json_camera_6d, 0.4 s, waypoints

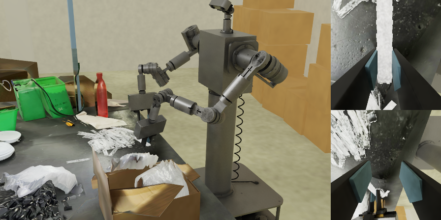R -116 57 2002, 6 98 19, 94 -11 31, 45. L -99 165 1855, -23 76 60, 79 -22 58, 18. Camera 876, 0 -94 -34
{"right": {"position": [-0.116, 0.057, 2.002], "rotation": [-0.324, -0.161, 0.932, 0.944, -0.114, 0.309], "gripper": 0.045}, "left": {"position": [-0.099, 0.165, 1.855], "rotation": [-0.574, -0.607, 0.549, 0.785, -0.219, 0.579], "gripper": 0.018}}

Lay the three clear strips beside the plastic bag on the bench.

{"right": {"position": [-0.119, 0.049, 2.014], "rotation": [-0.316, -0.164, 0.935, 0.947, -0.116, 0.300], "gripper": 0.045}, "left": {"position": [-0.157, 0.219, 1.790], "rotation": [-0.836, -0.470, 0.285, 0.457, -0.306, 0.835], "gripper": 0.000}}
